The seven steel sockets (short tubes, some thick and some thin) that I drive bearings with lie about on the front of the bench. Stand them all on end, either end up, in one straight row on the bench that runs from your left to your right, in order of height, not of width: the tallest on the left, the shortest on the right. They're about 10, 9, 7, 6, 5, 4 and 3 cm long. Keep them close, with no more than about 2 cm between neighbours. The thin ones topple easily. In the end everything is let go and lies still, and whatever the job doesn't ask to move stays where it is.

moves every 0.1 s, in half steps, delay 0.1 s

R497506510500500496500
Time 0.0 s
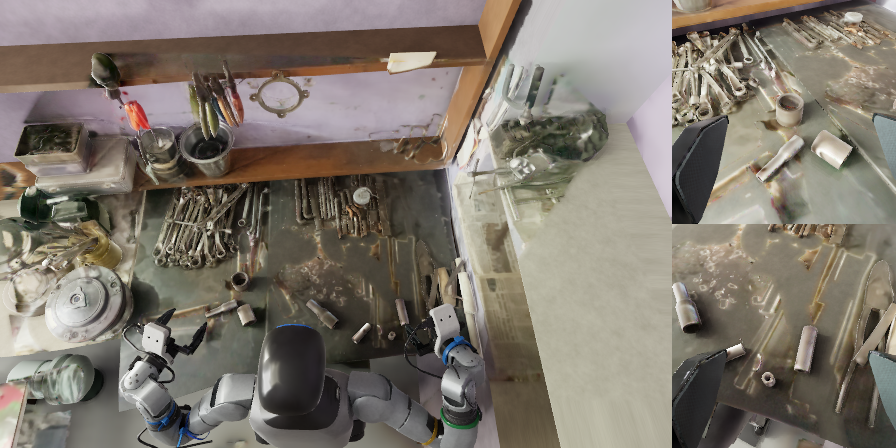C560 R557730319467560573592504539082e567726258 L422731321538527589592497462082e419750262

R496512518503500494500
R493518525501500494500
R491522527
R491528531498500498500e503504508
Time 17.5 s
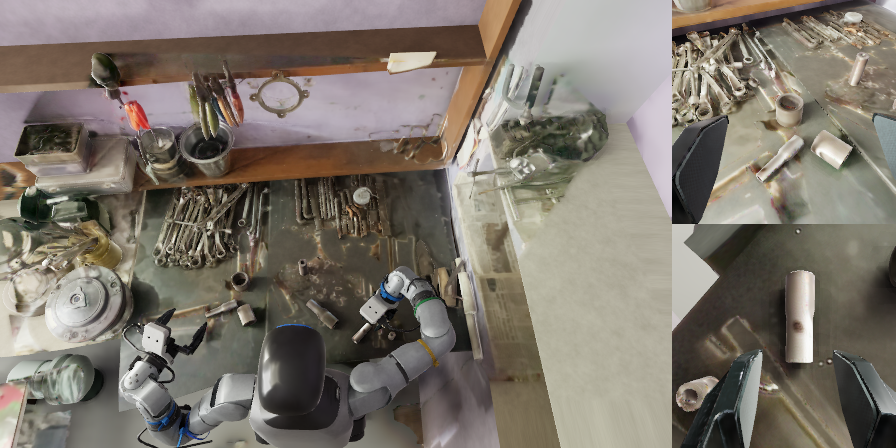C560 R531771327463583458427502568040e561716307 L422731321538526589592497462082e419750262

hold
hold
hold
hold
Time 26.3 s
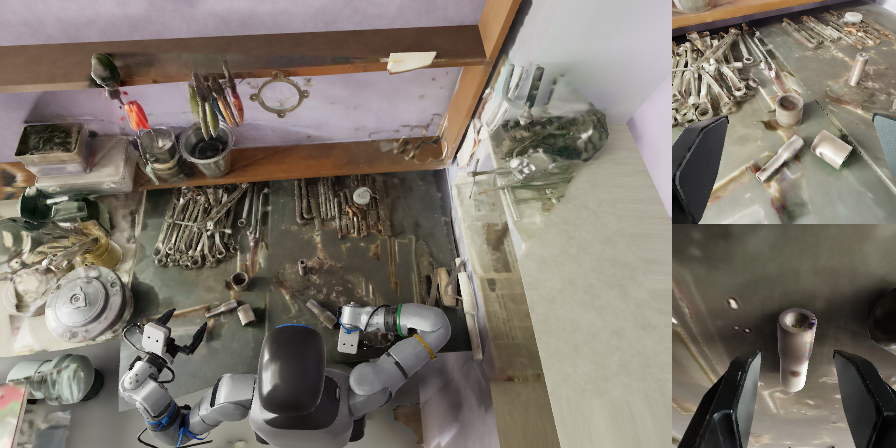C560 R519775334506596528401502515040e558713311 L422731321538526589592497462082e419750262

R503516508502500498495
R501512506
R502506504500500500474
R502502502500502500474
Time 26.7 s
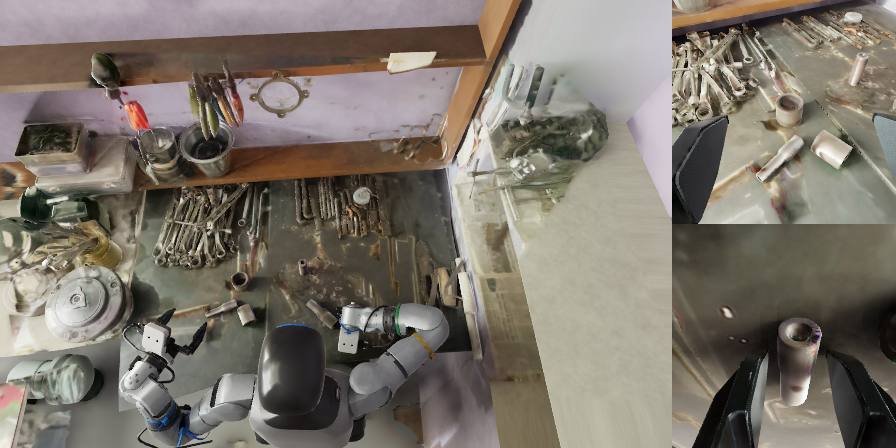C560 R520778335506596529401502515026e558715312 L422731321538526589592497462082e419750262

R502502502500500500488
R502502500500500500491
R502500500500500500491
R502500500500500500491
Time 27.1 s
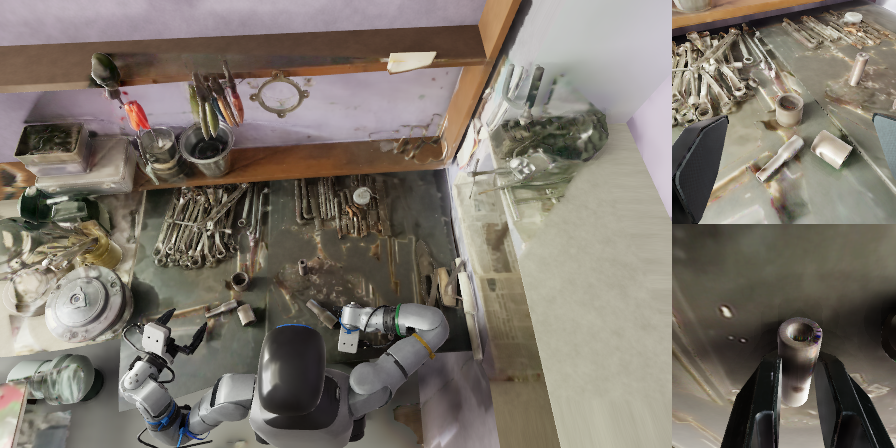C560 R520778335506596529401501515017e558715311 L422731321538526589592497462082e419750262

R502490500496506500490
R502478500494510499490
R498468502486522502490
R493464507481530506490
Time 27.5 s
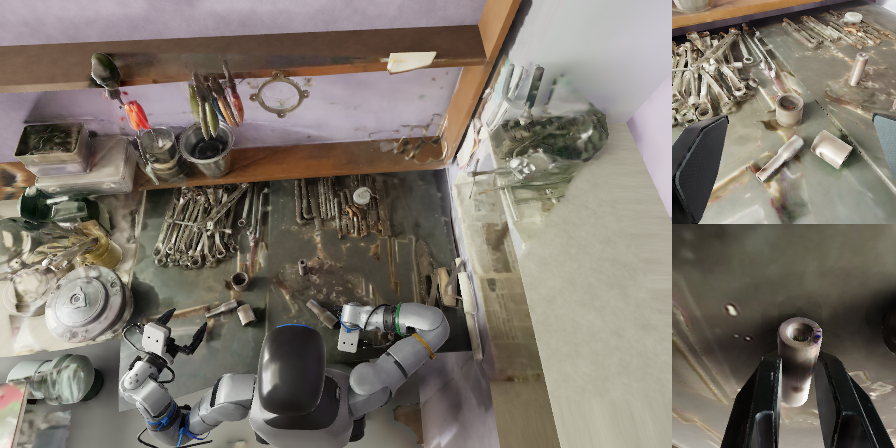C560 R520777335507596526402502518017e558714312 L422731321538526589592497462082e419750262

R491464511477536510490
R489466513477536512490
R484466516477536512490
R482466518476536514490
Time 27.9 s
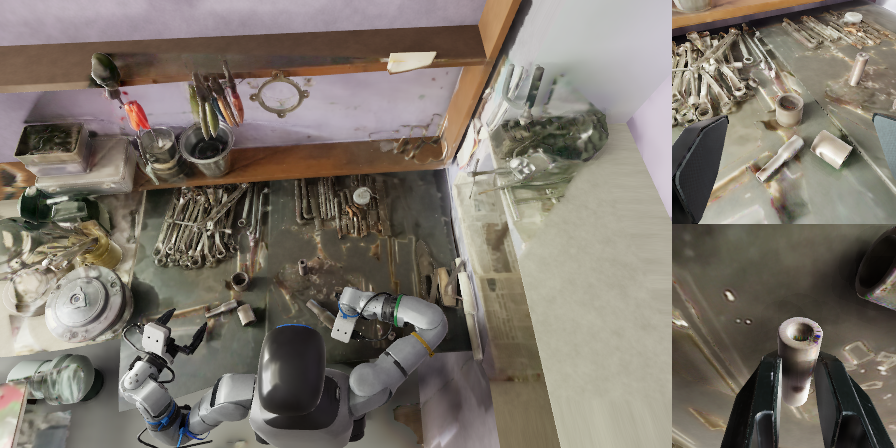C560 R520772336507599511408503538017e556712313 L422731321538526589592497462082e419750262

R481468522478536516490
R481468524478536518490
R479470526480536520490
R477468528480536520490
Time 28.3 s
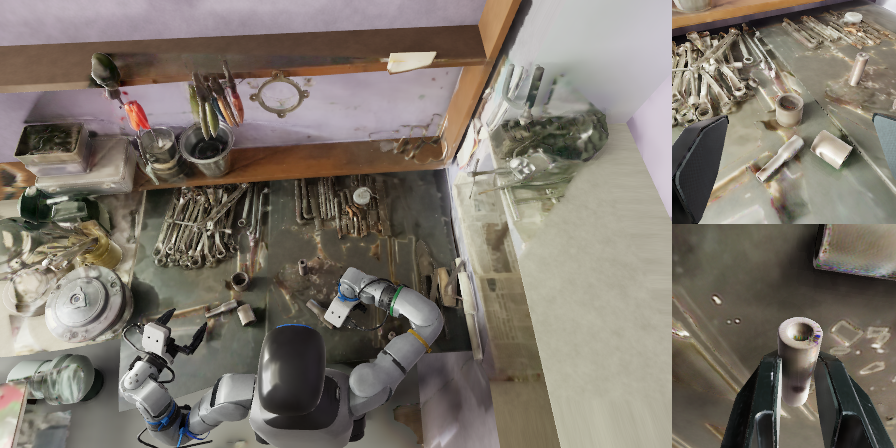C560 R518769339502600497417504555017e554712315 L422731321538526589592497462082e419750262

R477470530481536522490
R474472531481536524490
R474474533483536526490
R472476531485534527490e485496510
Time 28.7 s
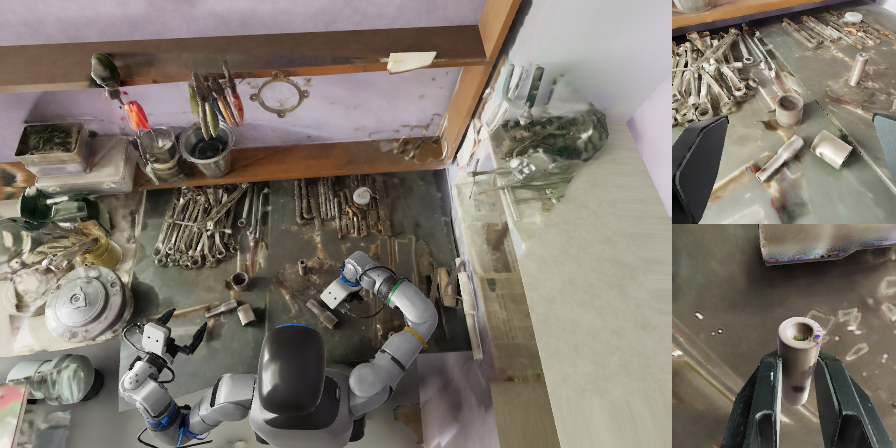C560 R515766344487598483432504574017e551713317 L422731321538526589592497462082e419750262

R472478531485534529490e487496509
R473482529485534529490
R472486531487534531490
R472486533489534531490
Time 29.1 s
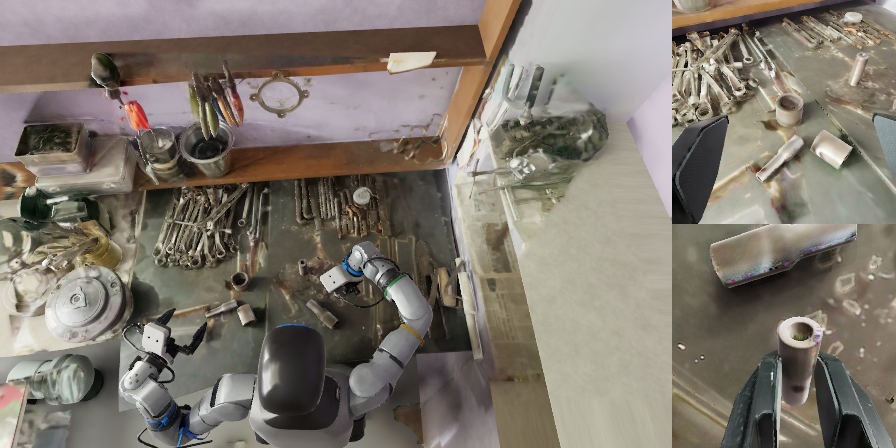C560 R511765348470593477448504585017e549714319 L422731321538526589592497462082e419750262

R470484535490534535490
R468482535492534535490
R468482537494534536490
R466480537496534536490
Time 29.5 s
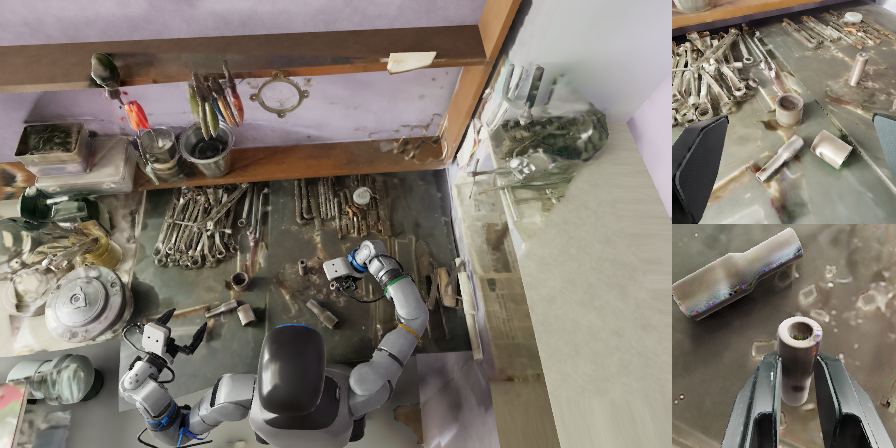C560 R509766351453585477464505593017e548718320 L422731321538526589592497462082e419750262

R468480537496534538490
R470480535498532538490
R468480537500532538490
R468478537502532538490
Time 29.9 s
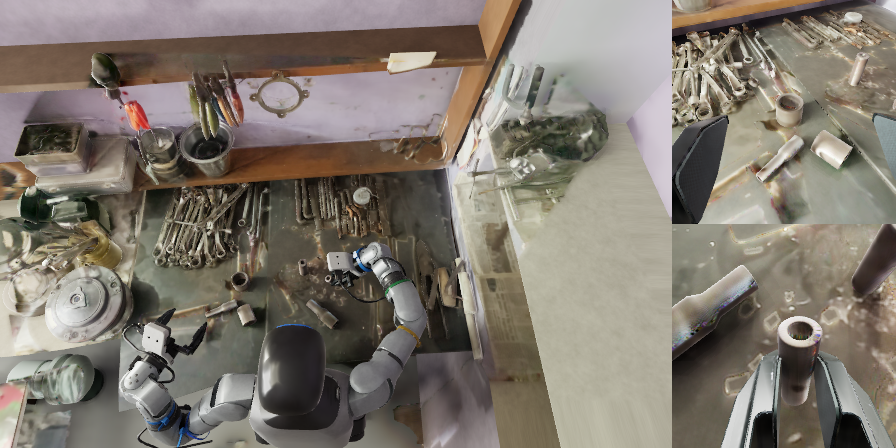C560 R504767357432572487485504599017e548723319 L422731321538526589592497462082e419750262

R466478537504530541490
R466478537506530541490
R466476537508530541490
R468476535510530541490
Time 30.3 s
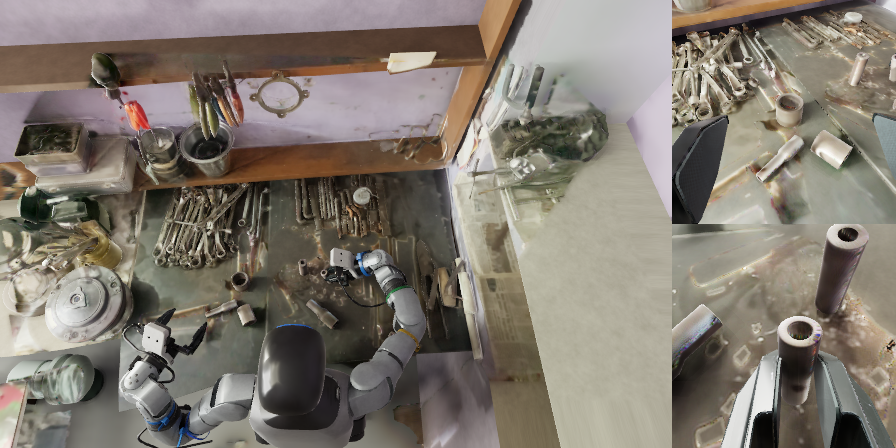C560 R500768361418557501504504600017e549729318 L422731321538526589592497462082e419750262

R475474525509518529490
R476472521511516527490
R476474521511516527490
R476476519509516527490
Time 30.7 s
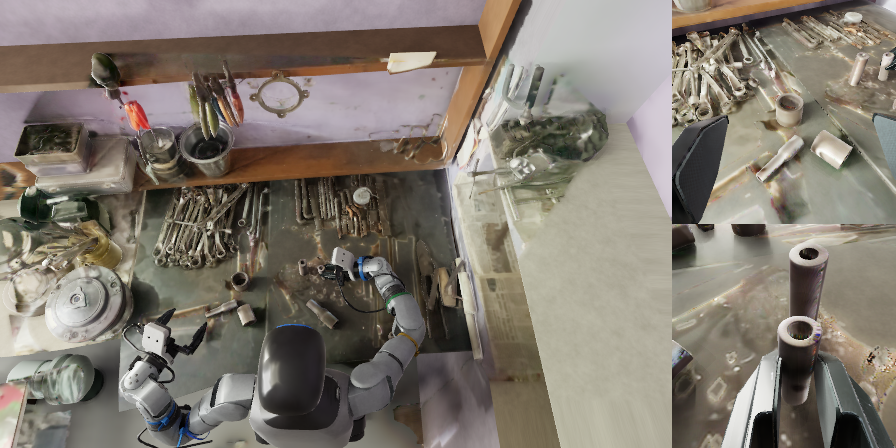C560 R497769364411544514517503599017e549733316 L422731321538526589592497462082e419750262

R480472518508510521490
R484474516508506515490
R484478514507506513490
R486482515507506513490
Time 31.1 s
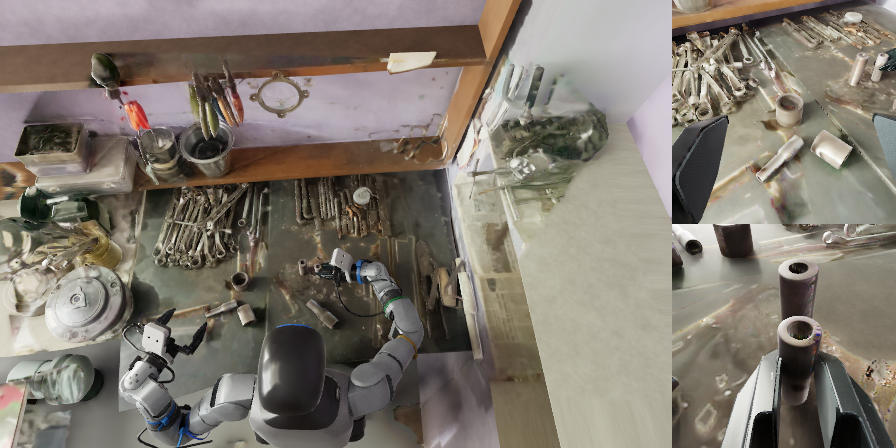C560 R494769366409536520522503597017e548736315 L422731321538526589592497462082e419750262

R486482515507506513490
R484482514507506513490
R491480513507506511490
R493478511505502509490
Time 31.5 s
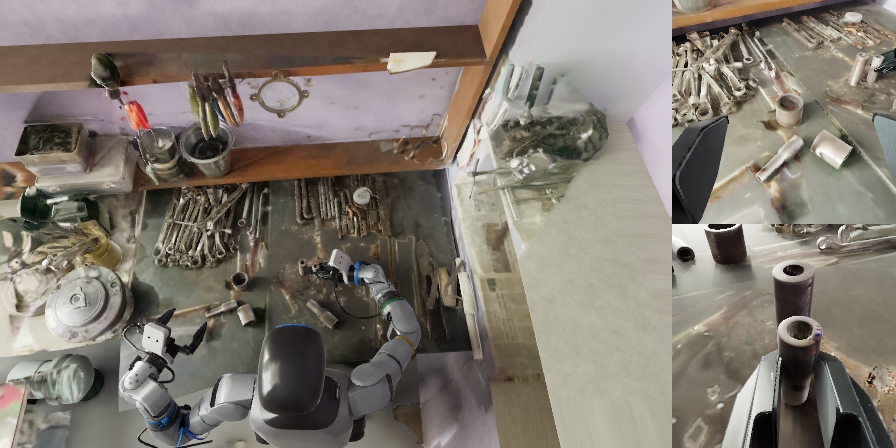C560 R492770366408533523525502597017e547738315 L422731321538526589592497462082e419750262

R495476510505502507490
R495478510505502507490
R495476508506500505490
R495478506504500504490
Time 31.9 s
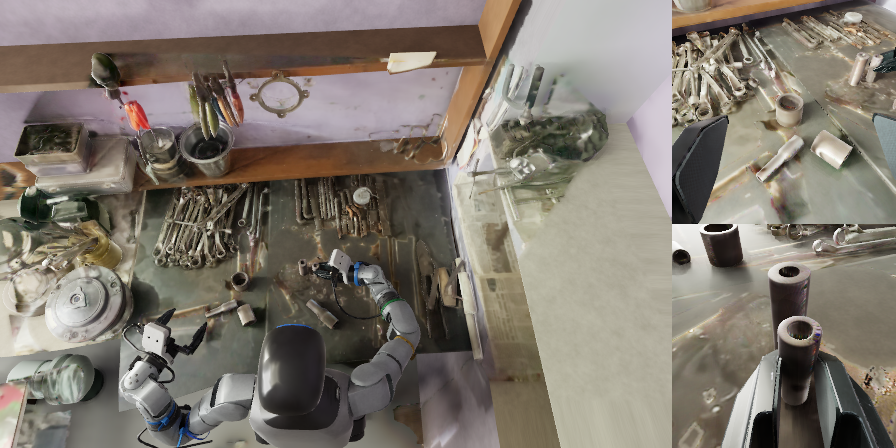C560 R492770367408532525526502596017e547739315 L422731321538526589592497462082e419750262

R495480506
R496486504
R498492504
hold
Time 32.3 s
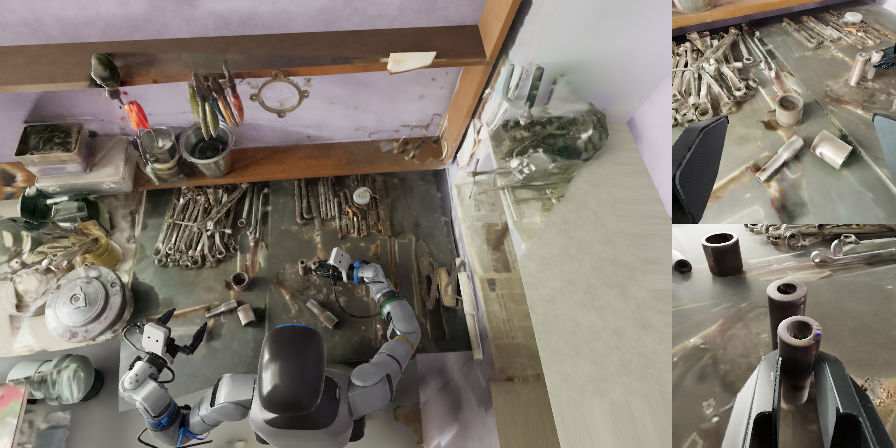C560 R491768367408530525526501596017e547738315 L422731321538526589592497462082e419750262

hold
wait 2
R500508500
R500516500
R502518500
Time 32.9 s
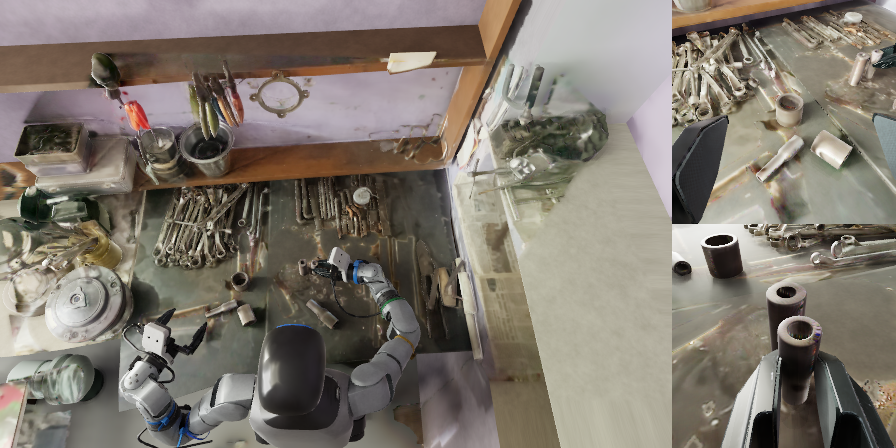C560 R491768368408529525527501596017e547738315 L422731321538526589592497462082e419750262

R502520498
R503522494
R503522494
R503520494
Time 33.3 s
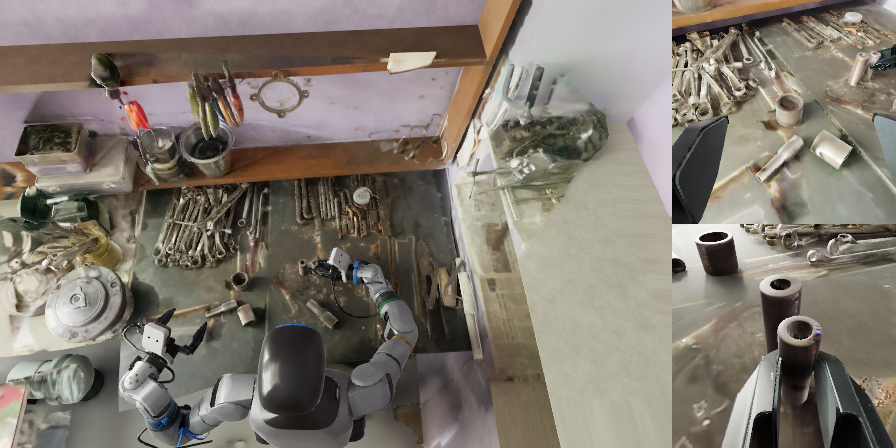C560 R491769368408529526527501596017e545739315 L422731321538526589592497462082e419750262

R500520496
R501516494500498498514
R503514494498498498508
R503514494
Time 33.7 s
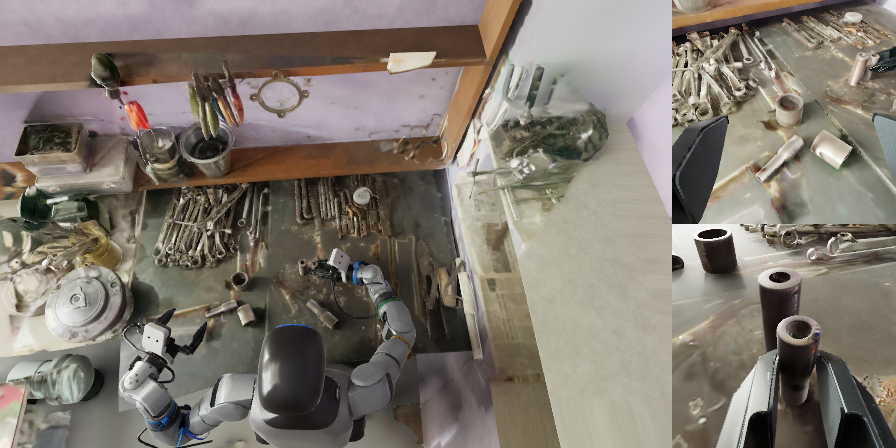C560 R491770369408528526527500596023e544740316 L422731321538526589592497462082e419750262

R503514494
R501512494
R501512494
R501512494
R511504493
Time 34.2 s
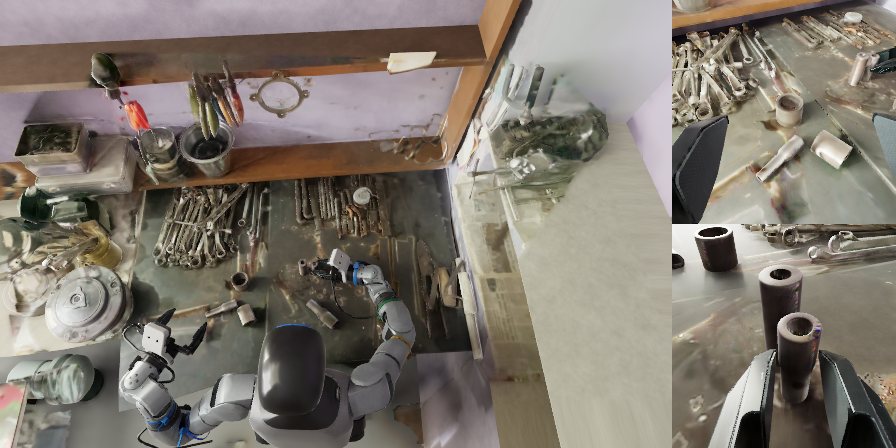C560 R491771368408528526527500596024e544740316 L422731321538526589592497462082e419750262

R519494492
R521484490
R519480490
R517476488498496500500
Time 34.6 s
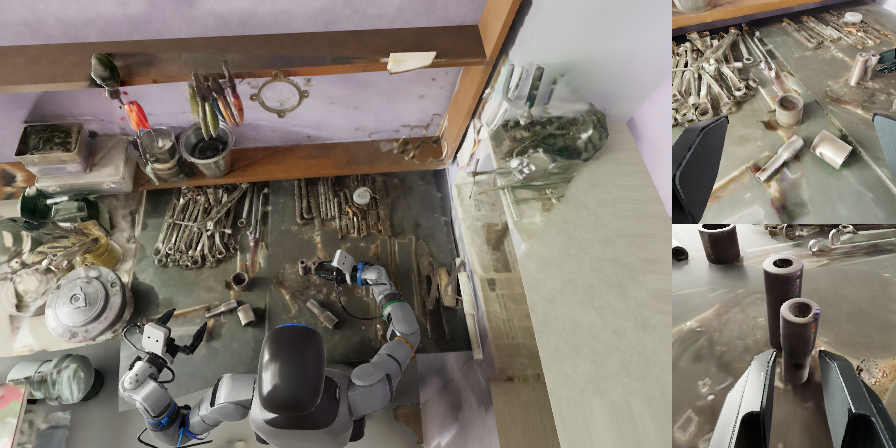C560 R495770367408530525527500596024e547739314 L422731321538526589592497462082e419750262

R517476488498492498500
R510474483497484492500
R504470478497480488500
R501470470498476484500
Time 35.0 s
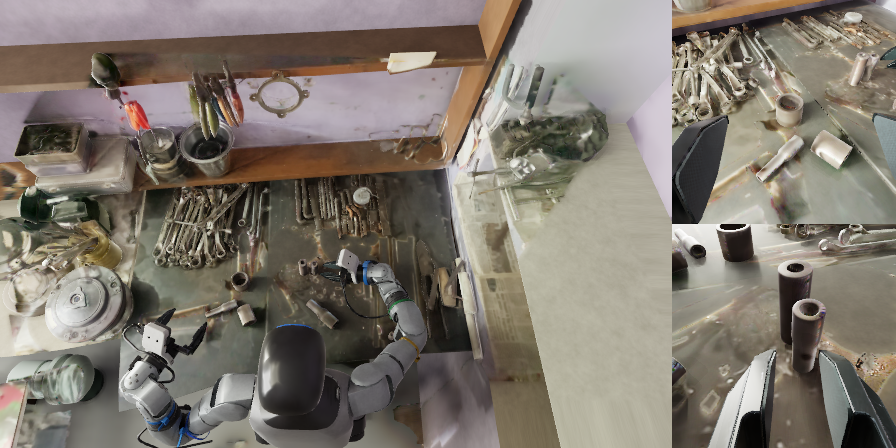C560 R498766365408534519520501598024e551735314 L422731321538526589592497462082e419750262

R500476462496472479500
R497474457497466475500
R497474457497466474500
R497476455499464474504
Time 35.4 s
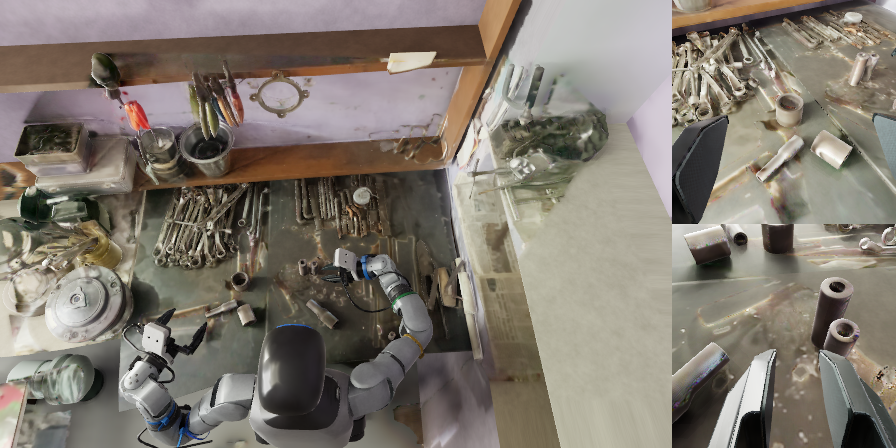C560 R498762359410544505505500600024e553729315 L422731321538526589592497462082e419750262

R497478453501466474500
R495478455503466472506
R493478455503466472505
R489482457505464472506
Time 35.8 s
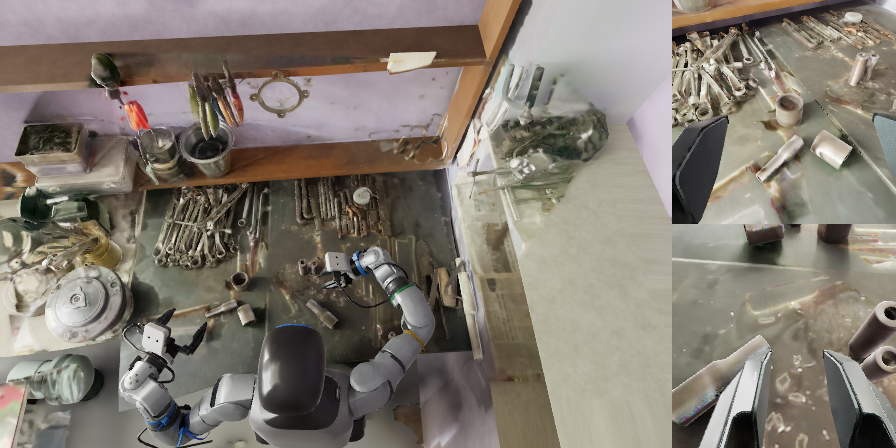C560 R496756351421560484481501598030e552721317 L422731321538526589592497462082e419750262

R489484457507466473500
R486486458509466475506
R482488458511466475500
R480492462513466475506
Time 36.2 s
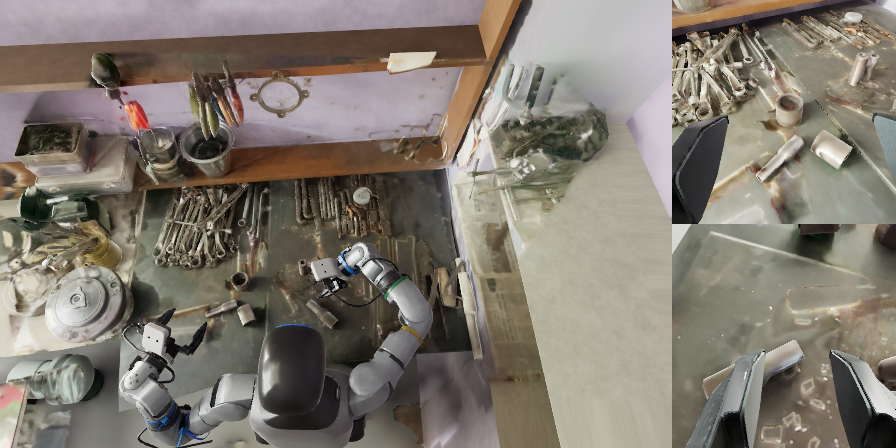C560 R494753343437572471460501591038e549715319 L422731321538526589592497462082e419750262

R478494461513466475500
R476498465515466475506
R475500469515466477500
R473504473517466478506
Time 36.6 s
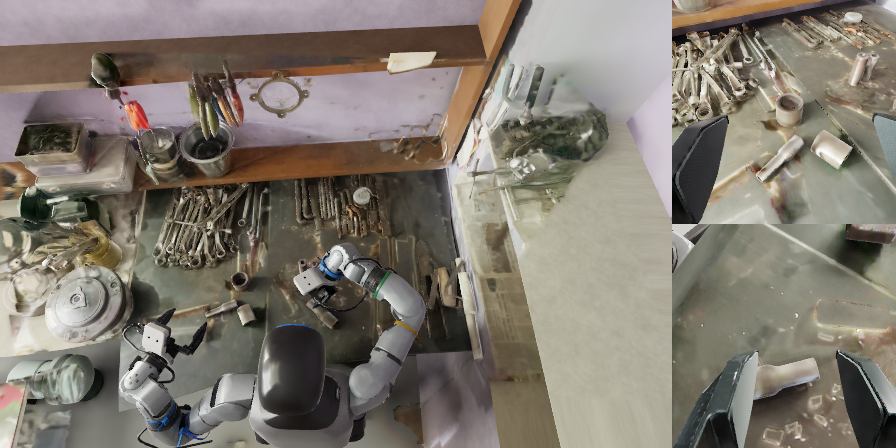C560 R489751336455582465440501580045e544711321 L422731321538526589592497462082e419750262

R473506475518466480500
R470508479522466482506
R470510481522468482500
R468510484524468483505
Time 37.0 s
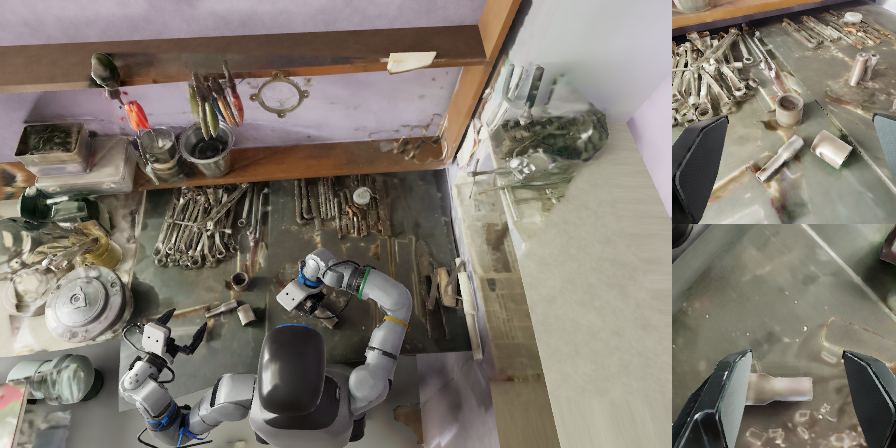C560 R483753331474591466423502564053e536708324 L422731321538526589592497462082e419750262

R467512488524468484500
R467512490524468486506
R467512492525468489505e444474496
R466512498527468491500e445474492
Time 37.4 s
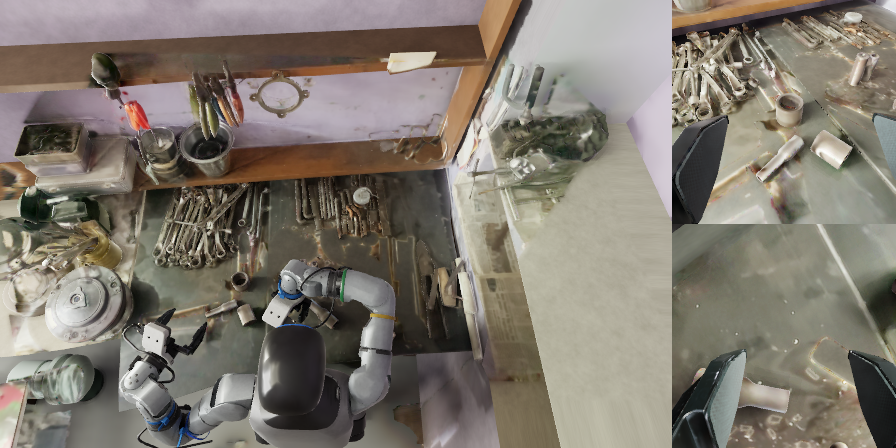C560 R477755327490596475411503546060e526705325 L422731321538526589592497462082e419750262

R466516498525468491500
R464518500525468493500
R461514506529468495500
R461512510528468497500
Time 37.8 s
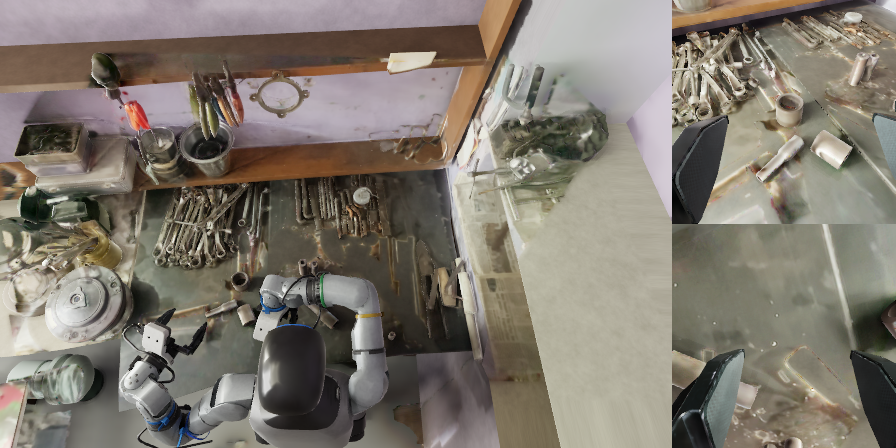C560 R472757325500599487404503528061e516702324 L422731321538526589592497462082e419750262

R461512510528468499500
R460512514530468501500
R460510516530468501500
R460510518530468503500
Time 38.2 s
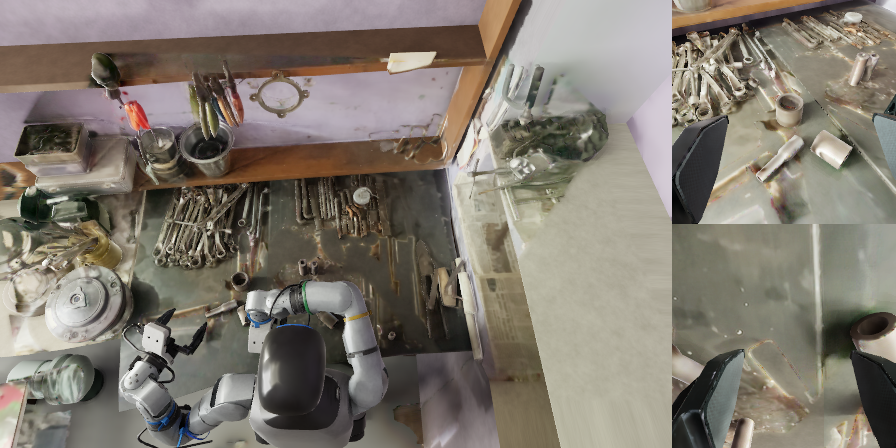C560 R464760324503600506400503504061e507702321 L422731321538526589592497462082e419750262

R460510520530466505500
R461510524530466505500
R461508526529466507500
R461508526529468509500
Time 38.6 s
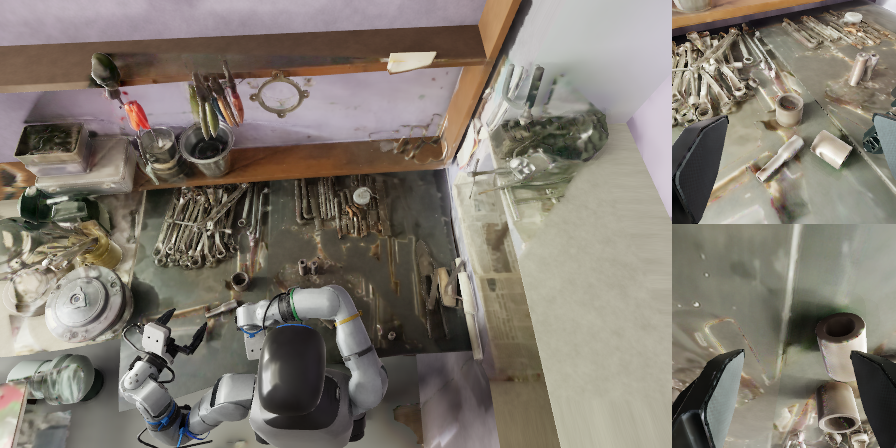C560 R457763326498597522402502481061e502702319 L422731321538526589592497462082e419750262

R463508526527470509500
R476504521519480506500
R480502522515484508500
R482502520515484508500
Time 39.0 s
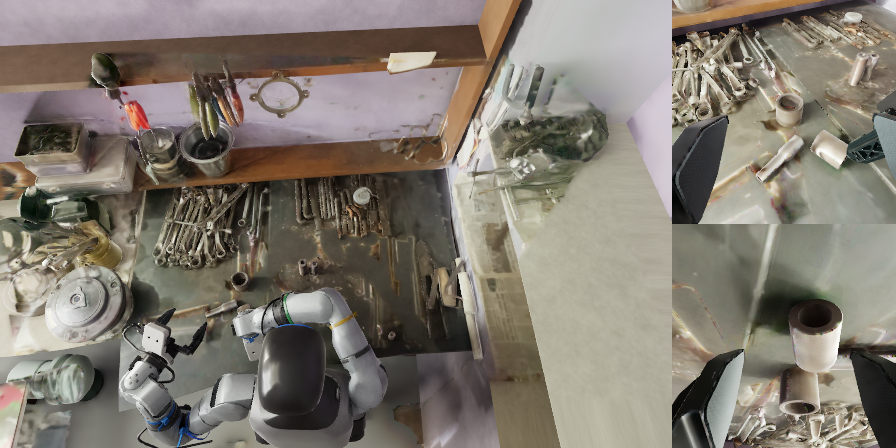C560 R452764328490594534406502465061e499703317 L422731321538526589592497462082e419750262

R482504518515484508500
R486504515511488505500
R489504513508492503500
R491504513506496503500
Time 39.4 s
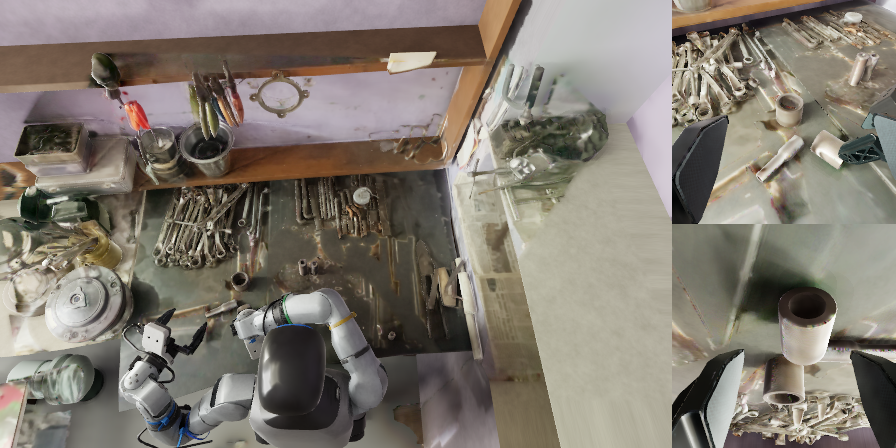C560 R450765330484591538410502457061e498703317 L422731321538526589592497462082e419750262

R490504515506496503500
R490504517506496505500
R490506515506496505500
R493504513
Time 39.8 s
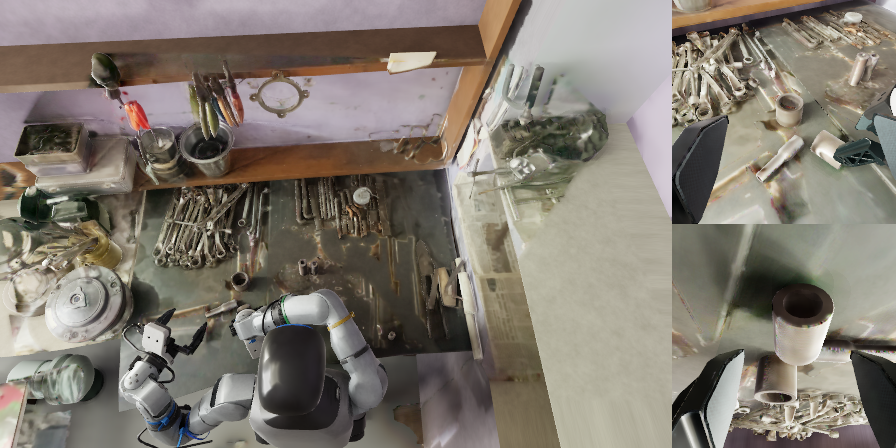C560 R448766331482590540411502454061e498704317 L422731321538526589592497462082e419750262

R497500510
R499498510
R499500510
R499500508
R499498508
